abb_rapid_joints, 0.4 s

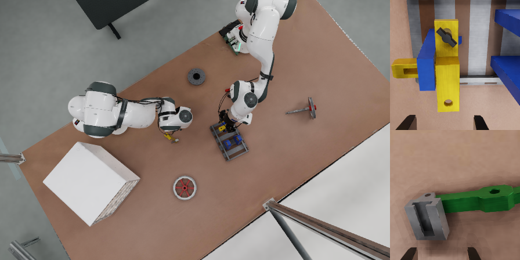R joints 13 17 36 -144 -17 148 -115, 245 -195 29, -13 -12 -98, 0 99 -12, 45. L joints -42 19 -7 -116 -18 146 -116, 415 17 169, 0 -30 -95, 99 -13 4, 52. Camera 547 -258 1466, -16 9 -98, 56 83 -1
T_ROB_R: MoveAbsJ [13.5,17.0,36.2,-144.3,-17.2,148.0,-115.1], vmax, fine, tool0;
T_ROB_R: g_MoveTo 45.3;
T_ROB_L: MoveAbsJ [-42.4,18.9,-6.9,-115.5,-17.5,145.9,-116.2], vmax, fine, tool0;
T_ROB_L: g_MoveTo 52.4;

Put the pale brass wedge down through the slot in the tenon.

T_ROB_R: MoveAbsJ [10.7,8.3,38.0,-144.0,-3.0,139.2,-102.2], vmax, fine, tool0;
T_ROB_R: g_MoveTo 45.2;
T_ROB_L: g_MoveTo 52.8;
